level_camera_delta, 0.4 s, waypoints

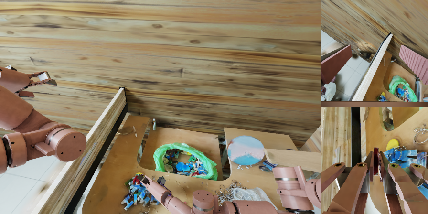R -84 665 340, -61 45 65, 47 87 -16, 8. L -410 281 466, 0 62 79, 88 -37 29, 81. Base. Camera 743, 0 61 79, 100 0 0

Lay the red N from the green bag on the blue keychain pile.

R503527499500500500493 L500500500500500500500 B500500500
